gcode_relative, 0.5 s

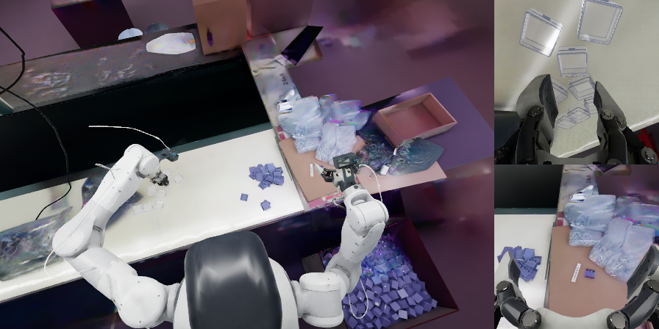R 453 -348 249, 93 24 -27, 25 -97 0, 126. L 449 329 58, 1 -1 -100, -59 -81 1, 43. Camera 59 -48 1128, 40 1 -92, -2 -100 -2

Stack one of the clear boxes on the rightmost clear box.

T2 G91 G1 X-0.3 Y-1.6 Z-4.8 A-0.5 B-0.3 C0.5 S42.0
